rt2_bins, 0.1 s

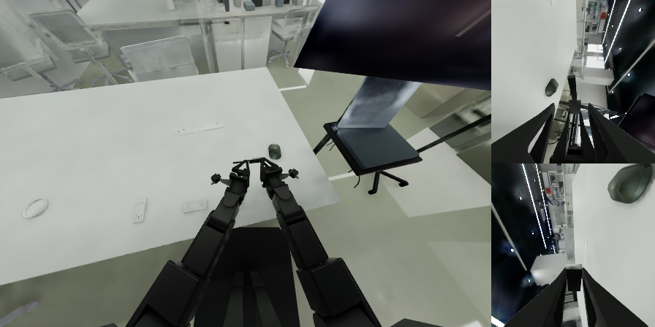R 500 -57 160, 94 29 -16, -17 0 -99, 23. L 478 17 159, 94 -29 -17, 18 -1 98, 53. Base. Camera 218 22 650, 49 -1 -87, 0 -100 1

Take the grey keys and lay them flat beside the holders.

0 128 128 128 128 128 128 232 131 123 129 127 127 127 123 128 128 128
